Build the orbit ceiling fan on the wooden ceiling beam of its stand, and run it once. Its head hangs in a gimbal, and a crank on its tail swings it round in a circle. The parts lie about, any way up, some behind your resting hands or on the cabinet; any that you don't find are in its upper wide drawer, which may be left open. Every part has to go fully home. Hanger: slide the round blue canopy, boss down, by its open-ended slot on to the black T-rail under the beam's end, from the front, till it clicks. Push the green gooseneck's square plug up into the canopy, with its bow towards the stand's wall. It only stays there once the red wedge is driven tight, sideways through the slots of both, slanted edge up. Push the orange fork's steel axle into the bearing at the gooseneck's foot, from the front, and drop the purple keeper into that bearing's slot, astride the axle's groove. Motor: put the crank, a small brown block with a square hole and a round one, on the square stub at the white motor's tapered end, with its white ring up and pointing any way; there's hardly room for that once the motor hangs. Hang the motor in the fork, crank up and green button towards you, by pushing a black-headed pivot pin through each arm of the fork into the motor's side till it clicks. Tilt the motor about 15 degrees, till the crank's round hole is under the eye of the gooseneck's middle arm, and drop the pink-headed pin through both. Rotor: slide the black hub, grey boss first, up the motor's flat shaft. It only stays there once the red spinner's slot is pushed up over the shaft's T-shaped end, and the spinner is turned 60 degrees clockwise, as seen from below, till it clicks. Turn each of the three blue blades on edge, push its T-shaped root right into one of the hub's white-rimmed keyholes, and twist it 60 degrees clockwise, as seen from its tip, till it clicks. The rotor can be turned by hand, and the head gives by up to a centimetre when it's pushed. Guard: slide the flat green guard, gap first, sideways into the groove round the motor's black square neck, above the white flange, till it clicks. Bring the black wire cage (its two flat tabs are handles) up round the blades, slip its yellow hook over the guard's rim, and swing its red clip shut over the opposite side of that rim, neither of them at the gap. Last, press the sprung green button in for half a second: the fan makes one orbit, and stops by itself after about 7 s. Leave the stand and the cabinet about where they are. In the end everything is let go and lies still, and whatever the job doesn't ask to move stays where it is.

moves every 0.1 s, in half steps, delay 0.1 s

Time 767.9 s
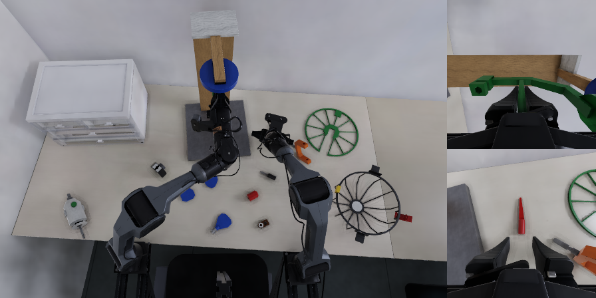C568 R554764371515586549597498474043 L497680375490499599500400499010

R507514520
R507514520
R507510516
R507508514
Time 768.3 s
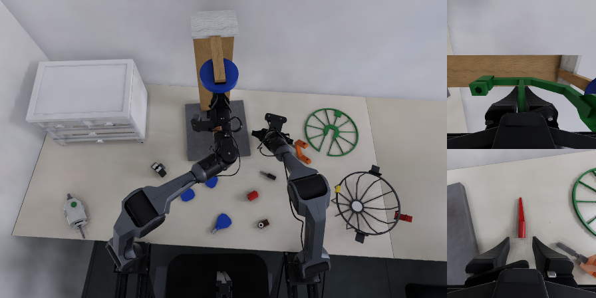C568 R554767373515586550597499474043 L497680375490499599500400499010

R507508514
R507510516
R507510516
R507504514
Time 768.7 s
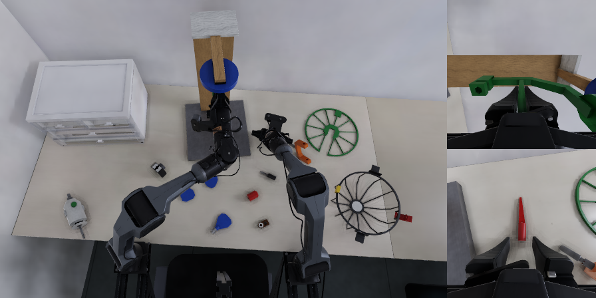C568 R554769375515586550597499474043 L497680375490499599500400499010

R507500510
R506496508
R506496506
R506496506
R504496506
R504496506
R504496506
R504496506
R506496506
R504496506
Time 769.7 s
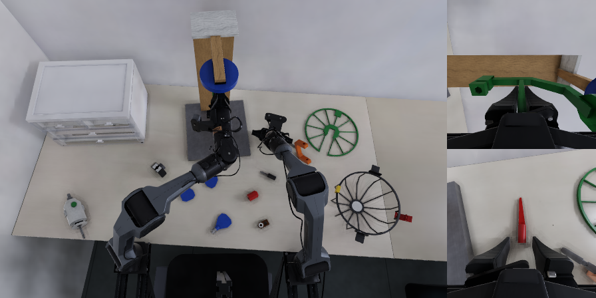C568 R555769375514585550597499474043 L497680375490499599500400499010

R504498504
hold
hold
R502498502502498502460
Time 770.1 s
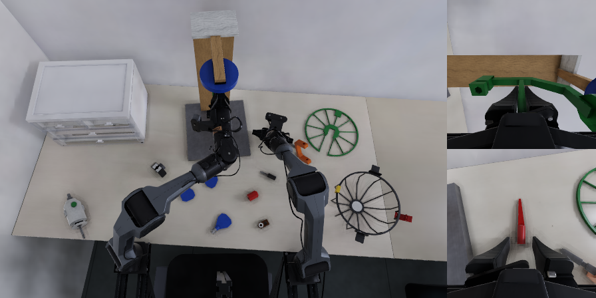C568 R555769376514585550596499474043 L497680375490499599500400499010

R502498502502498502460
R502500500502498500474
R500500498500500500486
R500502496500500500486
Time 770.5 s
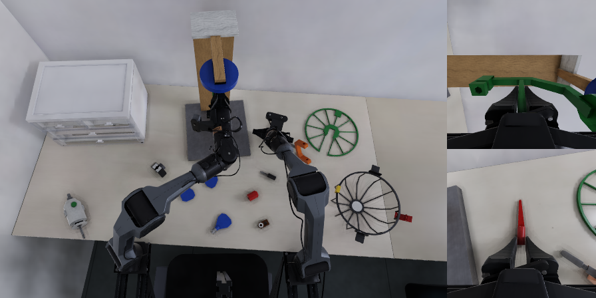C568 R555769376514585552597500474015 L497680375490499599500400499010

R500502496498500500486
R500502496
R500502496
R500502496
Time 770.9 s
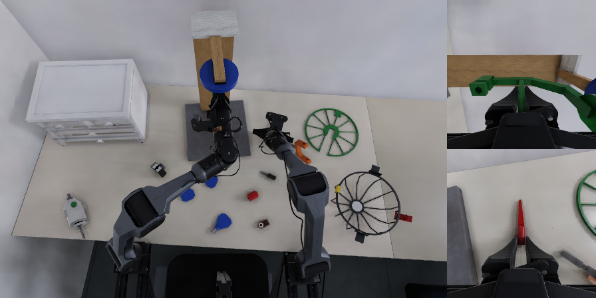C568 R555769376514585552597500474015 L497680375490499599500400499010

R500502496
R502502496
R502500496
hold
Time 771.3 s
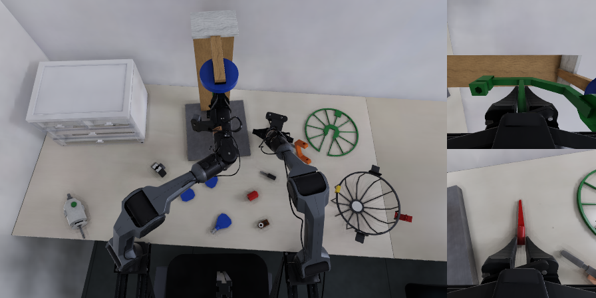C568 R555769376513585551597501474015 L497680375490499599500400499010

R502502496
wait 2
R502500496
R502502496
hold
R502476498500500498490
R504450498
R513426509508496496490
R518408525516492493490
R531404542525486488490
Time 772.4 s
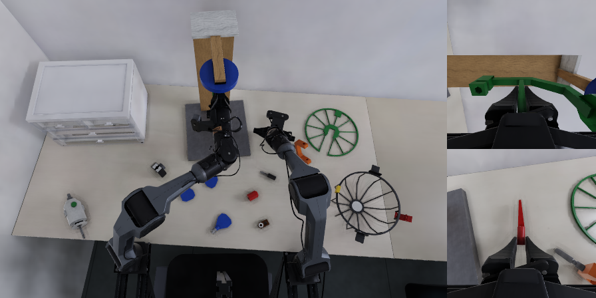C568 R556761377514583553597499476015 L497680375490499599500400499010

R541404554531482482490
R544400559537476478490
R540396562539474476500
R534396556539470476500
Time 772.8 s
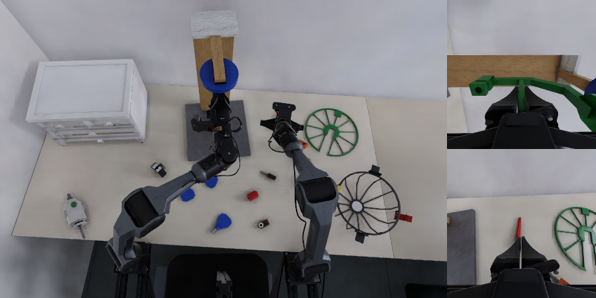C568 R563748386515572568599491487000 L497680375490499599500400499010

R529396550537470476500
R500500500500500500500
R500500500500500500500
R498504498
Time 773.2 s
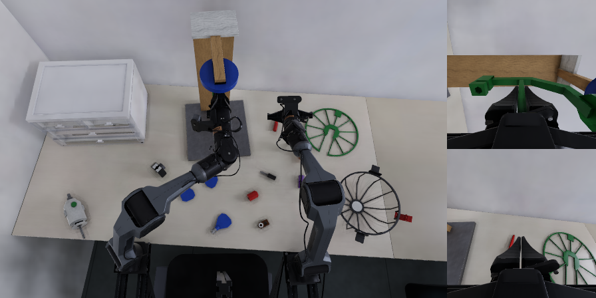C568 R567740390514564576599486493000 L497680375490499599500400499010

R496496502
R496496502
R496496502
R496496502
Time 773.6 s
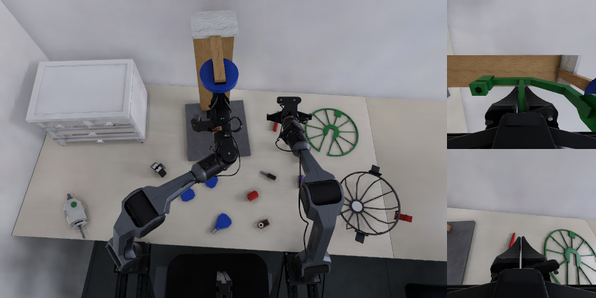C568 R567741390515564575599486493000 L497680375490499599500400499010

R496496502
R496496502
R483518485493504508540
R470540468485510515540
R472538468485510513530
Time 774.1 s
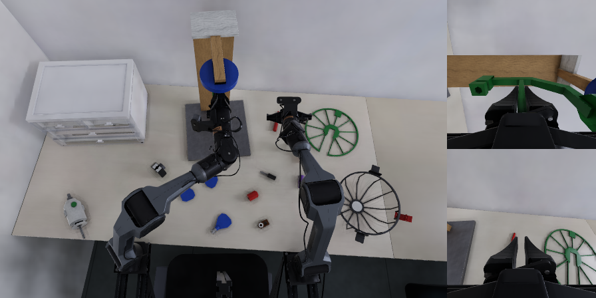C568 R566742389514566574599489491032 L497680375490499599500400499010

R471548460483512513510
R473548458481512511500
R475550455481512513500
R484536467485510509500
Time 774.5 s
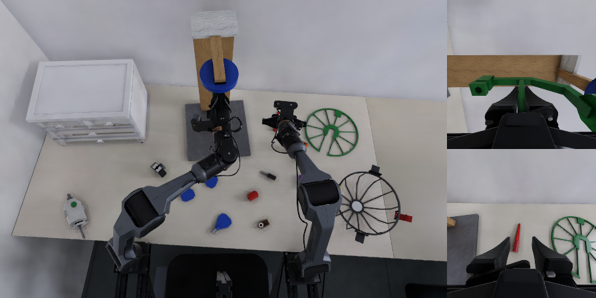C568 R562748383514573567599495486041 L497680375490499599500400499010

R484532469486508507500
R484528471488506505500
R484530471488506505500
R484528473488506505500
